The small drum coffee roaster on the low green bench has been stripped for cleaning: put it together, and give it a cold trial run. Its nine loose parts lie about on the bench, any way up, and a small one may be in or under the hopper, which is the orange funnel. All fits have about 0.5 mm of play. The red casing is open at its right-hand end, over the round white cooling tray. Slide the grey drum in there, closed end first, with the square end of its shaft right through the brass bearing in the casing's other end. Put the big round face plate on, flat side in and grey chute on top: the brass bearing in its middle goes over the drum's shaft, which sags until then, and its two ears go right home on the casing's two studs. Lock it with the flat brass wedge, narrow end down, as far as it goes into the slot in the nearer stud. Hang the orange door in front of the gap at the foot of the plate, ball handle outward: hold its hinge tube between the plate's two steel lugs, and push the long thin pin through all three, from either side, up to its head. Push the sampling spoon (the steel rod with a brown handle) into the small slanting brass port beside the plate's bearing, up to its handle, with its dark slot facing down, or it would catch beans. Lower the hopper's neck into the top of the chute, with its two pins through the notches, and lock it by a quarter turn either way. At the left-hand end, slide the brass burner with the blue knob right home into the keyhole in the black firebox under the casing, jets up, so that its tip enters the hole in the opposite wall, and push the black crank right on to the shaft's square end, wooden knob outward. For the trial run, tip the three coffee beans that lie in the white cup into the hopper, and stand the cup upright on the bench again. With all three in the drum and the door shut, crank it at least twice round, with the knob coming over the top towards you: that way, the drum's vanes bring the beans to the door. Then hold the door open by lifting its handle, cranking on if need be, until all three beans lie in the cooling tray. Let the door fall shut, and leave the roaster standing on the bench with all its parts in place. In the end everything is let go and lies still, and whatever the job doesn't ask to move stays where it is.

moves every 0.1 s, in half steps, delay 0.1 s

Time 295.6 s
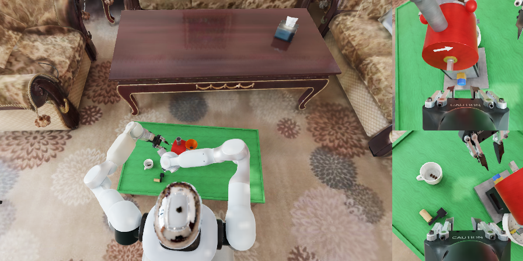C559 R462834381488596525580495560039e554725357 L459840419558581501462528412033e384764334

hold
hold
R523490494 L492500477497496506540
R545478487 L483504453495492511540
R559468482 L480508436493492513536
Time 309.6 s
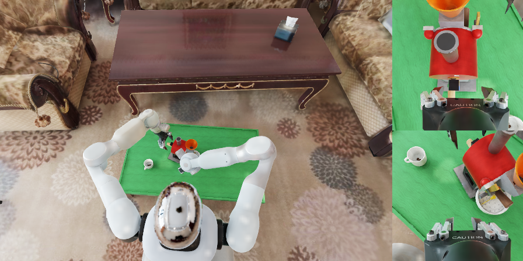C559 R488820373488596525580495560039e576704350 L463824415530595490460503409079e388733351

L486466505e494468499
L492484501e496476500
L492496503
L494504499
L496502500
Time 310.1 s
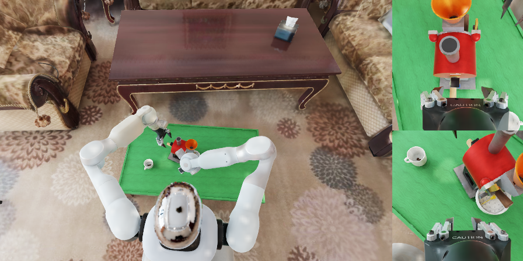C559 R488820373488596525580495560039e577704349 L462818415530595491460504408079e387728350

L496502500
L496502500
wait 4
R507506493505496506495
R517510486509492513495
R531520469512488519500
R534522462515484525500
R540524462515482527500 L481512490499492494508e476492482
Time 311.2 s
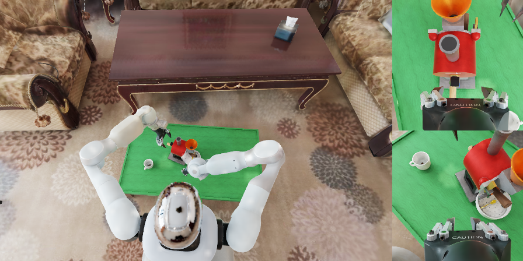C559 R491822372475591533576497565035e587707344 L461818416530595491460503408079e386728349

R543524468515484527500 L460522480499486488508e454500464
R540524482512486523500 L441530472497482486506
R535522490510488519500 L448530467496482484500
R532518503512492517500 L455528470496482484500
R533518511512492517500 L453526473498482484500
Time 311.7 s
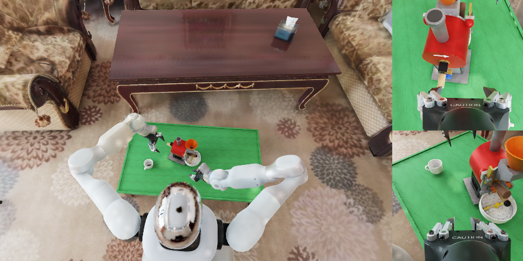C559 R499826368451578539565503576035e608714329 L450824410540591493473505404087e375730340

R536520517510490517500 L451528471498480484500
R539518524512492515500 L447528469496480484500
R539520532512492515500 L449528471496480484500
R536520537512490517500e523530470 L449528473498480484500
R541520544514492517500e518532474 L447530471498480484500
